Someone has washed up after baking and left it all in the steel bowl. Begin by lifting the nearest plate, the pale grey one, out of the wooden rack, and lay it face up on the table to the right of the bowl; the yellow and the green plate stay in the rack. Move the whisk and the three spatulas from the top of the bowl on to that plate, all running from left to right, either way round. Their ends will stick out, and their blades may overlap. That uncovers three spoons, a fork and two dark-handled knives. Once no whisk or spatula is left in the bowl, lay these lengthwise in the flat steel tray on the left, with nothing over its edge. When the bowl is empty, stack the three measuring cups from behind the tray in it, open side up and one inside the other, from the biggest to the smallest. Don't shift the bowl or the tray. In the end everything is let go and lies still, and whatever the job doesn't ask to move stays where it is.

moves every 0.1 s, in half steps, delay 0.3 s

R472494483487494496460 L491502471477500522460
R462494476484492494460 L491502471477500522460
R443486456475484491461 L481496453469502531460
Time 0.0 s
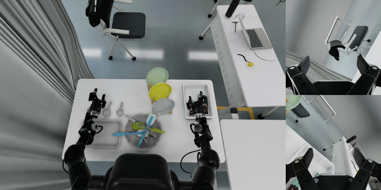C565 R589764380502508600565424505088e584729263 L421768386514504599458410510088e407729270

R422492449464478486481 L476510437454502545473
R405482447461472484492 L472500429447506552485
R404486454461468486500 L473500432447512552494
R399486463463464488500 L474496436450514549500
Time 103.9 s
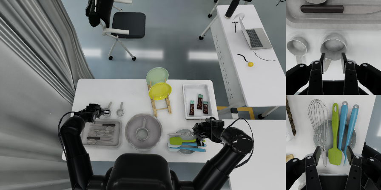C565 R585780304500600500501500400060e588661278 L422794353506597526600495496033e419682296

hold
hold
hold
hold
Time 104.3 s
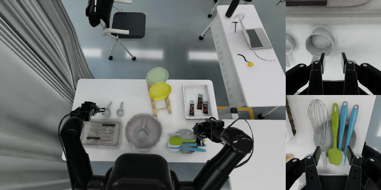C565 R585780304500600500501500400060e588661278 L416795356505596526600496496033e417687296

hold
L502528504
L503556506
L503562500
L504552498
L503540503
L504536504
L503520503500500500466
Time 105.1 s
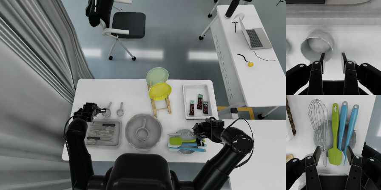C565 R585780304500600500501500400060e588661278 L416803358505596526600496497033e419696296

L501510499500500500466
L500502500500500500479
hold
hold
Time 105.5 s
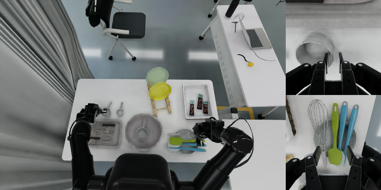C565 R585780304500600500501500400060e588661278 L417808359505596526600496497013e422703295

hold
L501480499
L501458499
L499420507
L496398510
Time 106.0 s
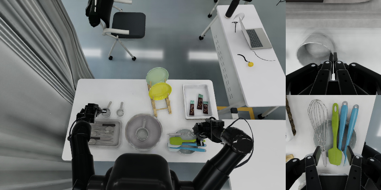C565 R585780304500600500501500400060e588661278 L417808358505597526600496497004e421702295

L496428513
L496468510
L497496500
L496498499
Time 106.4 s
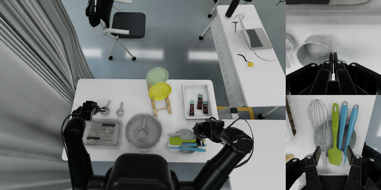C565 R585780304500600500501500400060e588661278 L417795358505597525600495496004e418689296

L496498502
L496498502
hold
hold
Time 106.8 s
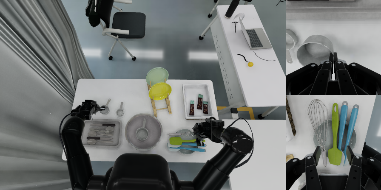C565 R585780304500600500501500400060e588661278 L417793358505596526600495496004e418686296

hold
L538490475500496500497
L580480451500494500497
L610474438498496496497
L606474439500496497497
L605480438500494500497
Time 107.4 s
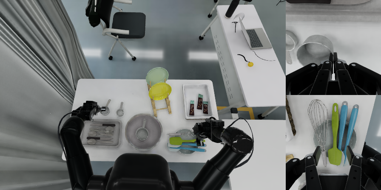C565 R585780304500600500501500400060e588661278 L421793355503597526600497499004e418683296

L609484437500494500497
L610490435499496499497
L609494434499498499497
L607500432500498500497e549508512
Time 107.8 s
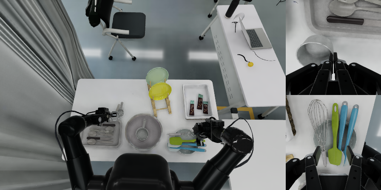C565 R585780304500600500501500400060e588661278 L441788343502596526600496505004e422674296

L607504432500496500497e560514511
L605512428499496499497
L605516428497496500497
L603524428
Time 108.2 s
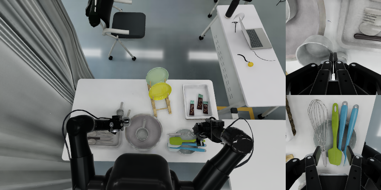C565 R585780304500600500501500400060e588661278 L464787329501596527599496511004e434674298

L599530433499498499497
L562542456
L527554476e538544497
L504548493e521536498
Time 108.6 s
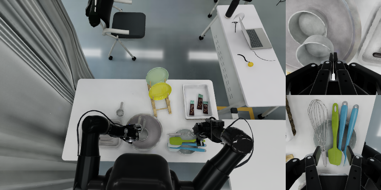C565 R585780304500600500501500400060e588661278 L481790318500596527599496514004e446679299

L503538494
L503520497500500500514
L501508496499500501511
L503502497500500500508
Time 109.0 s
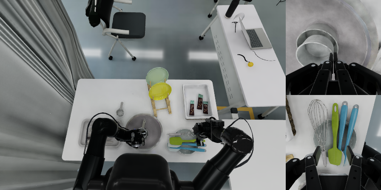C565 R585780304500600500501500400060e588661278 L487798314500596527599496514004e453686299

hold
L503502497
L501502496
hold
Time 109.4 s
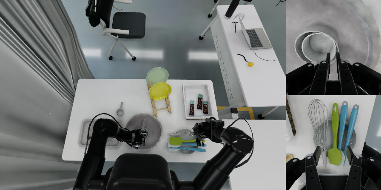C565 R585780304500600500501500400060e588661278 L487800314500596527599496514013e454688299

hold
hold
hold
L497466497500498500500
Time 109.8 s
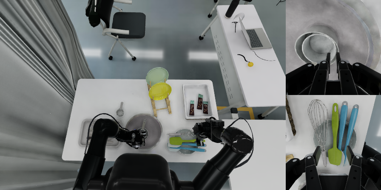C565 R585780304500600500501500400060e588661278 L487800314500596527599496514013e454687299

L497432494
L469438531500484500521
L441462565500470500521
L422486583500460500513
L419500586500458500500
L416512583500458500500e470506503
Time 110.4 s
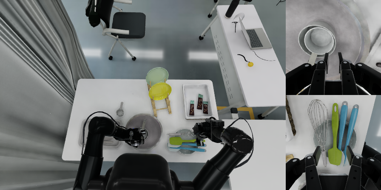C565 R585780304500600500501500400060e588661278 L484791315499597525598496521026e450681299

L416516581500458500500e480510501
L419516583501460501500
L421520582501460501500
L419526578501460501500
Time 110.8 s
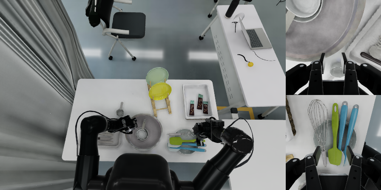C565 R585780304500600500501500400060e588661278 L468792332492597523588496548033e442682300

L419528575501460501500
L451520542501478501500
L484510512501494501500
hold
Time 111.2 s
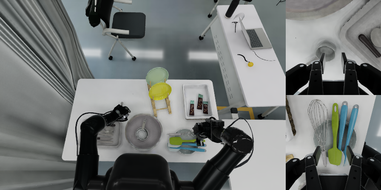C565 R585780304500600500501500400060e588661278 L452796348485597521571496570033e439688300

hold
hold
hold
hold
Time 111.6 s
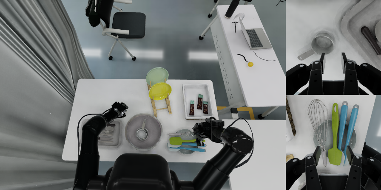C565 R585780304500600500501500400060e588661278 L448797352483597520567496574033e440694300

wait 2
L499526501
L496554502
L496558499
L496548499
L497536503
L496534502
L499520499499500499466
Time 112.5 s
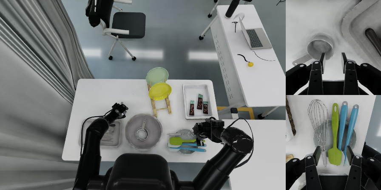C565 R585780304500600500501500400060e588661278 L447806353483596521567496574033e442701299

L500510497499500499467
L500502500500500500479
hold
hold
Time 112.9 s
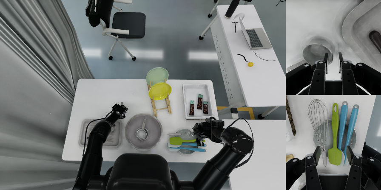C565 R585780304500600500501500400060e588661278 L446811353484597520567496574013e444707297

hold
L501478499
L501458499
L499422507
L498400509
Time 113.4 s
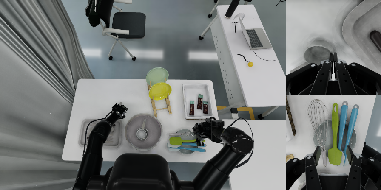C565 R585780304500600500501500400060e588661278 L447810353483597520567496574004e443706297

L499428510
L501470511e503472503
L500496503e510492501
L502496504
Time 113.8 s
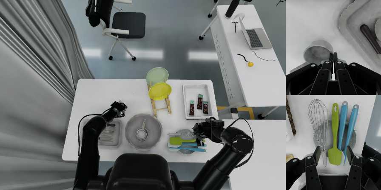C565 R585780304500600500501500400060e588661278 L447797352483597520567497574004e439694300

L503496503
hold
hold
hold
